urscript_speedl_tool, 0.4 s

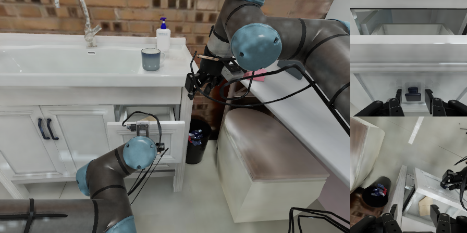R 93 289 545, -18 93 31, -86 0 -50, 61. L -90 524 530, -8 67 74, 99 0 10, 44. Camera 897, 3 58 82, 100 -5 0

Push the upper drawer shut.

speedl(in_tool([0.002, -0.002, 0.000, 0.00, 0.00, -0.01]), a=5) # right
rq_move(81) # right
speedl(in_tool([0.112, -0.001, 0.124, 0.00, 0.00, 0.00]), a=5) # left
rq_move(127) # left
